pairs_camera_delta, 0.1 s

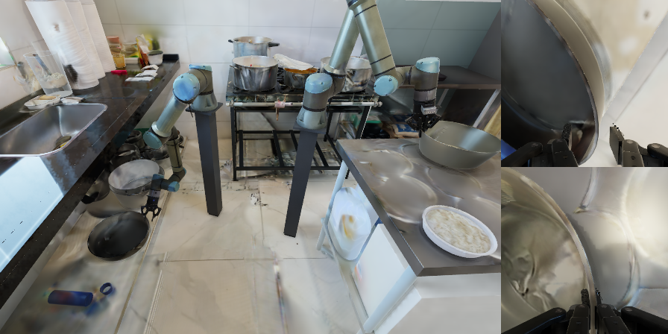R 770 -148 1077, 29 81 51, -92 8 39, 6. L -715 370 1675, -22 98 -1, 85 19 49, 45. Camera 1421, 2 -80 -60

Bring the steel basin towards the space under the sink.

R: position x=+0 y=-9 z=-7 rotation rx=-0.1 ry=+0.0 rz=+0.0 grip=-5 | L: position x=+0 y=+0 z=+0 grip=+1
